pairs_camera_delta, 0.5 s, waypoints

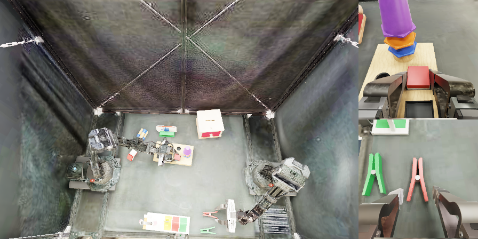R 202 512 1088, -64 30 71, 8 -89 45, 45. L -13 229 1228, 87 33 37, -16 89 -43, 34. Camera 1239, -1 -44 -90

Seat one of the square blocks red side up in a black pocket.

R: position x=+2 y=+9 z=+19 rotation rx=+0.7 ry=+0.4 rz=-0.2 grip=+1 | L: grip=-34
